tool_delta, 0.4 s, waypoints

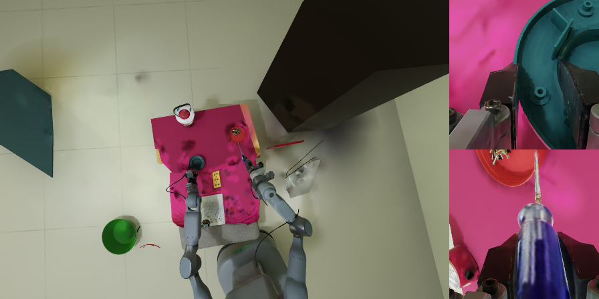R 133 988 5, -33 72 61, 20 68 -70, 24. L -261 1123 -49, -21 59 78, 97 1 25, 23. Camera 1154, 0 100 6, 100 0 0

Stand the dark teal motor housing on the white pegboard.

R488554454498496495476 L515502492499501500477
